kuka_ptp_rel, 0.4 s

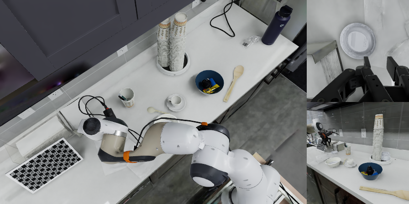R joints 18 35 14 -85 -22 130 -38, 681 346 128, 26 -3 -96, -95 17 -26, 32. Camera 202 323 1241, 36 -25 -90, -63 -77 -5

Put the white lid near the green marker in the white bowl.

PTP_REL {A1 -0.29, A2 0.07, A3 0.33, A4 -0.18, A5 -0.33, A6 0.21, A7 0.30}
GRIP(31.3)
